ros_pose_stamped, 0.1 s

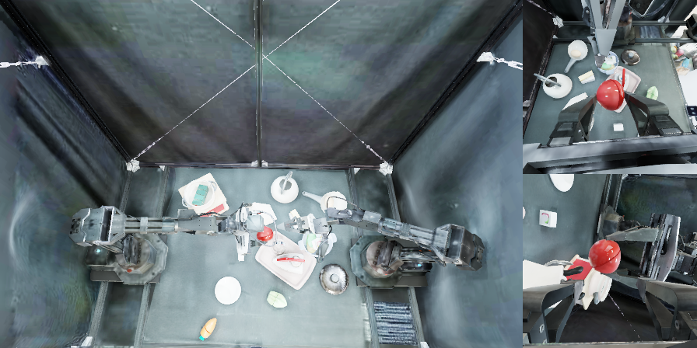R 66 -84 257, -10 93 -35, -20 33 92, 60. L 48 -19 229, 6 -74 -67, -100 -8 -1, 49. Camera -228 -13 1246, 45 0 -89, 1 -100 0
right_pose: {position: {x: 0.0659, y: -0.0843, z: 0.2568}, orientation: {x: -0.112, y: 0.814, z: 0.569, w: 0.016}}
right_gripper: {position: 0.0603}
left_pose: {position: {x: 0.0479, y: -0.0189, z: 0.2290}, orientation: {x: 0.668, y: -0.623, z: 0.302, w: 0.273}}
left_gripper: {position: 0.0485}

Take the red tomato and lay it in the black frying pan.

right_pose: {position: {x: 0.0561, y: -0.0864, z: 0.2485}, orientation: {x: -0.052, y: 0.821, z: 0.568, w: -0.025}}
right_gripper: {position: 0.0610}
left_pose: {position: {x: 0.0479, y: -0.0189, z: 0.2290}, orientation: {x: 0.669, y: -0.623, z: 0.302, w: 0.272}}
left_gripper: {position: 0.0312}
